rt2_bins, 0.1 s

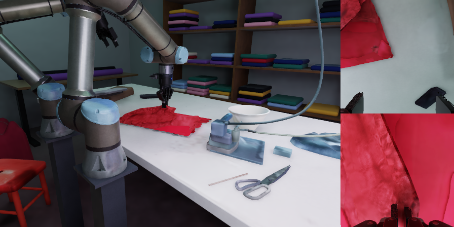R 477 -35 107, -1 2 -100, 98 21 -1, 9. L 378 300 414, 47 3 -88, -4 100 1, 88. Camera -328 -879 411, 68 68 -29, 71 -71 0

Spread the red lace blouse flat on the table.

0 127 128 131 128 128 128 254 128 128 128 128 128 128 0
